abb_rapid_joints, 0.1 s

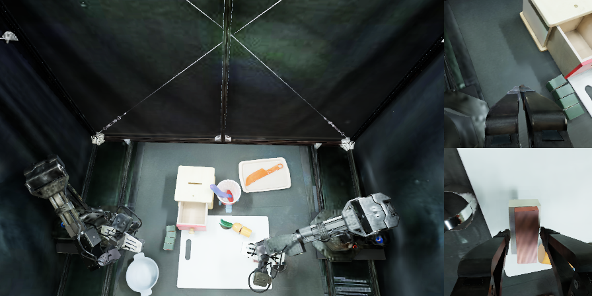R joints 15 1 30 -1 55 -64, -81 -142 70, 0 5 -100, 16 99 5, 35. L joints -56 -29 54 40 95 -131, 4 307 161, 70 -29 -66, -39 -92 0, 0. Camera -208 9 1232, 44 -1 -90, 2 -100 1
T_ROB_R: MoveAbsJ [14.6,1.4,29.7,-0.9,54.9,-64.4], vmax, fine, tool0;
T_ROB_R: g_MoveTo 34.9;
T_ROB_L: MoveAbsJ [-55.6,-28.8,53.7,39.8,94.7,-131.2], vmax, fine, tool0;
T_ROB_L: g_MoveTo 0.0;

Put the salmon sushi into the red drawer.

T_ROB_R: MoveAbsJ [14.2,2.7,29.2,-0.8,54.8,-64.9], vmax, fine, tool0;
T_ROB_R: g_MoveTo 0.0;
